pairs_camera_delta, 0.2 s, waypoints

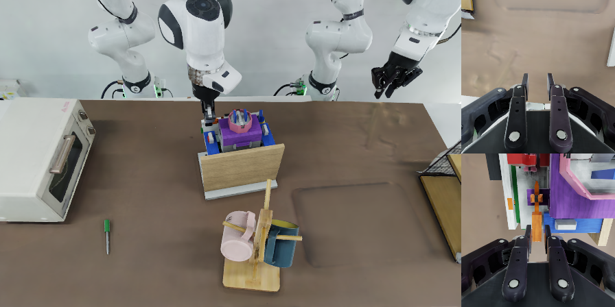R -67 -100 854, -4 56 83, 19 82 -55, 19. L 443 -175 835, -2 58 81, -99 9 -9, 28. Camera 884, 2 -58 -81

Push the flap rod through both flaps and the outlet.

R: position x=+0 y=-2 z=+0 rotation rx=+0.4 ry=-0.1 rz=-0.1 grip=+1 | L: rotation rx=-0.3 ry=+0.1 rz=-0.1 grip=-1
